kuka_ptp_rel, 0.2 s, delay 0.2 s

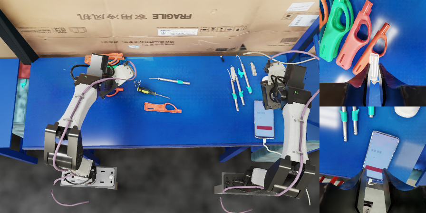R joints -11 82 69 -55 -10 -24, 291 -350 137, 38 11 -92, 26 -96 -1, 27. L joints -9 92 63 -39 10 47, 337 258 72, 33 -22 -92, -81 -56 -16, 13. Camera -79 32 1326, 27 1 -96, 5 -100 0

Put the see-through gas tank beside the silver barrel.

R: GRIP(27.7)
L: PTP_REL {A1 -4.16, A2 2.54, A3 2.73, A4 -0.53, A5 0.05, A6 0.76}
L: GRIP(0.0)
